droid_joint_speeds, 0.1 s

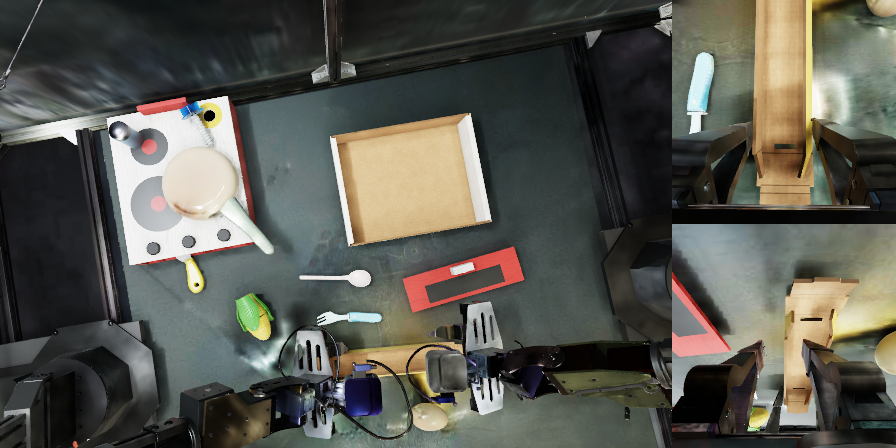R joints 10 6 41 -30 16 42, -37 -79 37, 5 49 -87, -100 10 -1, 29. L joints -6 10 41 9 8 -10, -45 71 17, -4 -50 -87, -100 9 0, 44. Camera 131 54 767, 7 -2 -100, -19 -98 0

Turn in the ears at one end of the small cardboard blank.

[0.27, 0.00, -0.10, 0.41, 0.45, -0.13, 0.03, 0.00, 0.00, 0.00, 0.00, 0.00, 0.00, 0.48]
